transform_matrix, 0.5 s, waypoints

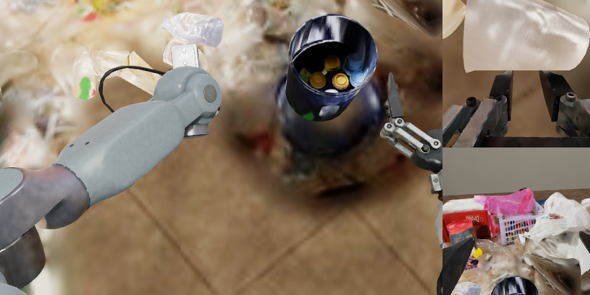R 397 -199 505, 99 5 -9, 5 -100 0, 101. L 540 89 18, 29 -2 -96, 4 -100 4, 26. Camera 109 60 1192, 29 -1 -96, -5 -100 0
right matrix: 0.092 0.054 0.994 0.397 0.001 -0.999 0.054 -0.199 0.996 -0.004 -0.092 0.505; gripper: 0.101
left matrix: 0.956 0.044 0.291 0.540 0.053 -0.998 -0.021 0.089 0.290 0.035 -0.956 0.018; gripper: 0.026

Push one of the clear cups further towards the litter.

right matrix: 0.094 0.060 0.994 0.398 0.002 -0.998 0.060 -0.199 0.996 -0.003 -0.094 0.504
left matrix: 0.953 0.052 0.300 0.568 0.057 -0.998 -0.009 0.103 0.299 0.025 -0.954 0.019; gripper: 0.027
